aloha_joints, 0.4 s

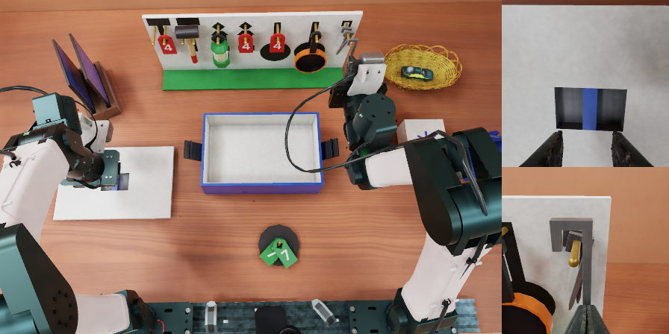R joints 12 118 43 71 11 1, 498 -176 139, 100 2 -7, 2 -100 0, 4. L joints 15 92 55 -45 0 15, 286 332 69, 14 4 -99, 2 -100 -4, 33. Camera 56 26 795, 32 1 -95, -1 -100 -1
[0.266, 1.611, 0.964, -0.778, -0.006, 0.268, 0.35, 0.213, 2.056, 0.745, 1.242, 0.192, 0.012, 0.04]

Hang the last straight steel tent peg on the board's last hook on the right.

[0.266, 1.611, 0.964, -0.778, -0.006, 0.268, 0.34, 0.206, 2.117, 0.816, 1.230, 0.189, 0.008, 0.00]
